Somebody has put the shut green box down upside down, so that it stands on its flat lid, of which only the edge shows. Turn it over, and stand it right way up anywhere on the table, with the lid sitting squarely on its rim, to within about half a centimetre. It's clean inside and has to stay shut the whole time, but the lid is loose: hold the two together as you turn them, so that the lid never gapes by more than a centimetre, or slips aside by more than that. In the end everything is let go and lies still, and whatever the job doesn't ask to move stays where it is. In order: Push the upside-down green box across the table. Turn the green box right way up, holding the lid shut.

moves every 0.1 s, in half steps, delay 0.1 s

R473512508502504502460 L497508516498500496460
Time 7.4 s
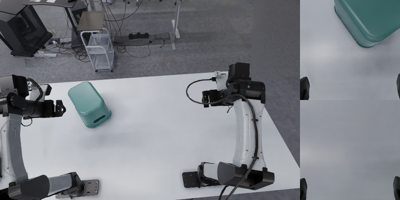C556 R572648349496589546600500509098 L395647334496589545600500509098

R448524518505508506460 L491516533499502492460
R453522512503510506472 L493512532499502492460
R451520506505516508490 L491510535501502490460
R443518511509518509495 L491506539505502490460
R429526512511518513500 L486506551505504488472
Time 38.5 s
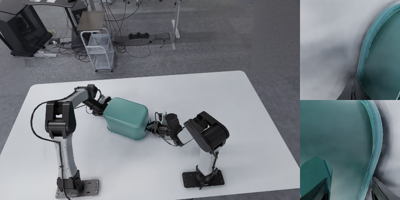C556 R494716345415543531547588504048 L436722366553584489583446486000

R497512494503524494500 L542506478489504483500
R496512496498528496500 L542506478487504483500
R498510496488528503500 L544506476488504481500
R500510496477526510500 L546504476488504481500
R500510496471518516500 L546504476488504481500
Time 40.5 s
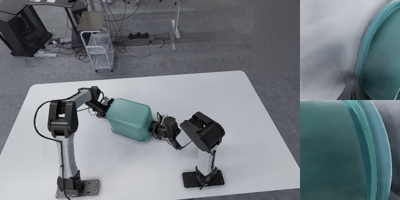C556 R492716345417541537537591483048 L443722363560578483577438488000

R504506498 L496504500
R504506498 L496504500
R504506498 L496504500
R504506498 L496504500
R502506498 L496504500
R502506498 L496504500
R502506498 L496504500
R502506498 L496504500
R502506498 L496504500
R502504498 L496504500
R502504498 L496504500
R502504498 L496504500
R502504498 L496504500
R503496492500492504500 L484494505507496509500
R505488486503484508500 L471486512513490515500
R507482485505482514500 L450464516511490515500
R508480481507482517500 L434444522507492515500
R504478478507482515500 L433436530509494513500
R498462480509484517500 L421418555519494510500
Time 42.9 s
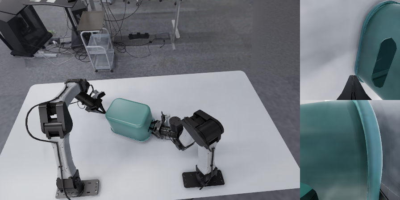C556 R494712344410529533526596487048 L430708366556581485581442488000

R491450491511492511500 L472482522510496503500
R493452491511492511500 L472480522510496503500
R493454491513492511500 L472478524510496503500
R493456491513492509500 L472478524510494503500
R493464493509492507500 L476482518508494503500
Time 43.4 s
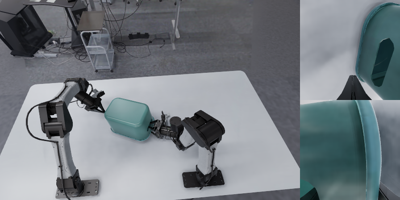C556 R494709344409526532523597488048 L429708367556582486581442487000

R494478495508494505500 L485488509506496503500
R498492496 L494490505
L497490506
L500490504
L500490504
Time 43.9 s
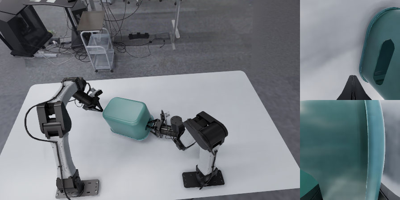C556 R493705343407522530520598492048 L427707368556582488581443488000

L500490504
L500490502
L500490502
L500490502
L500490502
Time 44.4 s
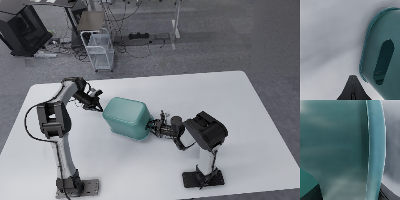C556 R493705343407522530520598492048 L427707368556582488581443487000

L500492502
L500496502
hold
hold
hold
R500502502498502500460 L488478497504498504500
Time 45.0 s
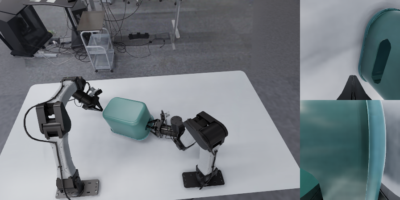C556 R493705343407522530520598493048 L427706368555582489581443487000

R500502502498502500460 L476458494509496511500
R495480508502502504460 L461430489515494517500
R491458513505500508460 L454416480516492519500
R482430525515500513460 L448418469516490521500
R473398538527500516490 L449428459512488523500
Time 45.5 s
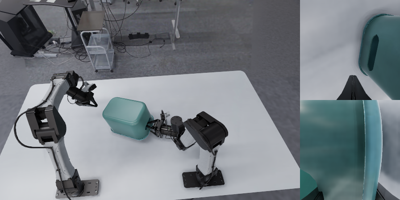C556 R493705343407522530520598492043 L420692369549587503586452483000

R461372553542498520490 L450440450508486525500
R452352564554496521490 L453446446504486524500
R448358562563496515490 L453450442504484522500
R451370558565498510490 L453452440506484523500
R458390549564500506490 L455458438504484522500
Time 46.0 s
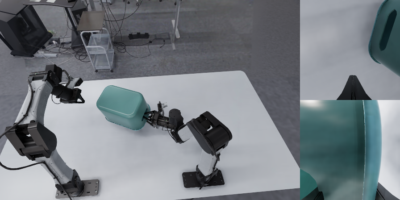C556 R488690353406509533514598513043 L411672362534592521594469486000

R462404541564500502490 L459462438502484522500
R468424527552498500490 L468482451499488516500
R472442518555498495490 L474496458495488514500
R477454510561498489490 L477504462493490511500
R479460506574500484490 L484516471489492507500
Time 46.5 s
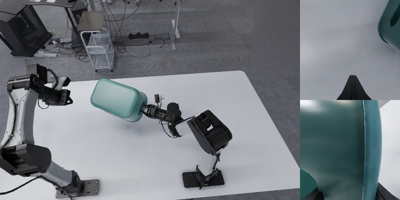C556 R484681358406502534517589542043 L404660353520592534598482491000

R480460504584500479490 L490522479488496503500
R479460506590500478490 L495530486486498501500
R481460506592500478490 L497534490486498499500
R481460506594500476490 L499532490486498499500
R481460506594500476490 L499532490486500499500
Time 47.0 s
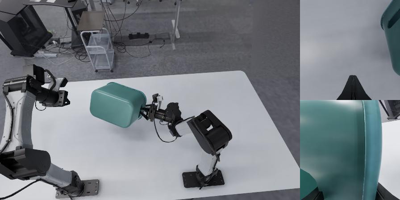C556 R484681358406502534529557577043 L402658351517592535599484494000

R481460506594500476490 L499526494490500499500
R481460506594500478490 L500520498492500499500
R481460506594500478490 L500514500
R481460506592500478490 L500510502
R481460506592500476490 L500508502
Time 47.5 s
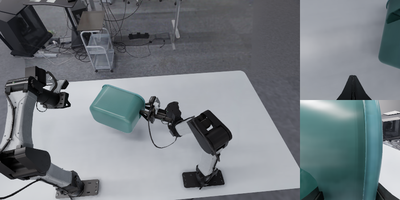C556 R484681358406502534534503594043 L402661350517594531599484495000

R481460506592500476490 L500506502
R481460506594500476490
R481458506594500478490
R481458506592500478490
R481458506592500478490
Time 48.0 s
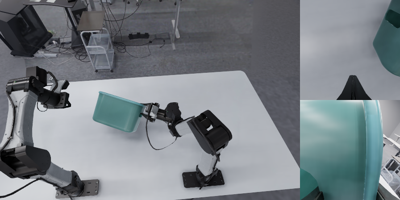C556 R484681358406503534528449581043 L402662350517594530599484495000

R481458506592500478490
R481458506594500478490
R481458506588500480490
R481458506584500481490
R481470506576500484490
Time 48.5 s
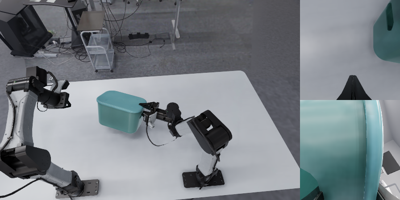C556 R484681358406503534514412545043 L402662350517594530599484495000

R481482506569500486490
R481500506559500489490
R482514504547500490490
R484508503531500495490
R484506501522498496490
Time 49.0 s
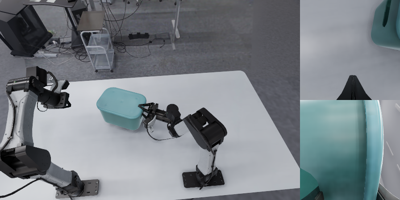C556 R484684359406501534503401510043 L402662350517594530599484495000

R486504499518498500490
R486506499514498501490
R486504499508498501490
R486502499
R486498497
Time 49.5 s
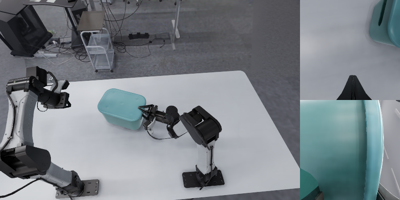C556 R484688359406500534500400502043 L402662350517594530599484495000

R486502497
R486502497
R486504497
R486508497
R486508497
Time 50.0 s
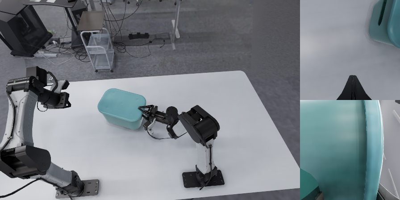C556 R484689359406498534501400499043 L402662350517594530599484495000

R486508497
R486508497
R486508497
R488508497
R490508499
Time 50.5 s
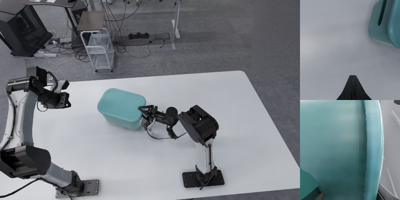C556 R483689359406497534502400499043 L402662350517594530599483495000

R494506499
R496506500
R498506500
R498506500
R500506500
R500506498
R500506500
R500506500
R500504500
R500504498498500500528
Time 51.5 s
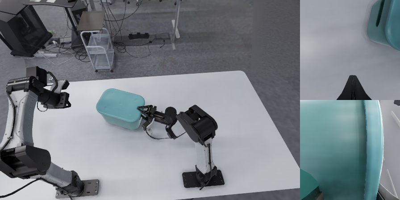C556 R482689359406497533503400499043 L402662350517594530599483495000

R500504498498500500528
R502504498498500500522
R504500500
R504500500
R504500500
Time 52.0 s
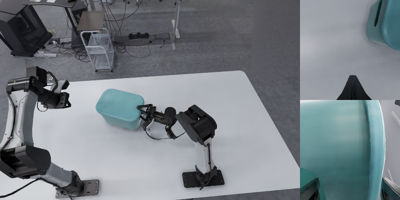C556 R481689359406498533503400500069 L402662350517594530599483495000

R506492499
R510484499
R523484494
R537482489
R558484481
R572482474
R581476473504502500500
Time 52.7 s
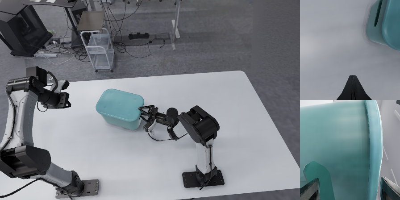C556 R486691357406500533501400503069 L402662350517594530599483495000

R581466471506502501500
R574440474510506499500
R569430474509510493500
R558410479511514489500
R550394484515518489500
